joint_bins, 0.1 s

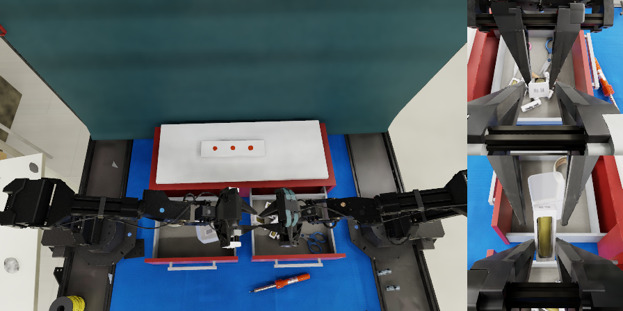R joints 0 -16 40 1 11 -1, -2 -48 210, 0 82 -57, 100 0 1, 19. L joints 0 -4 25 -1 10 1, -3 -26 235, 1 -86 -52, -100 0 -1, 31. Camera -158 30 1012, 41 0 -91, -2 -100 0

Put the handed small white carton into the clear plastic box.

128 128 128 128 128 128 24 128 128 128 128 128 128 127
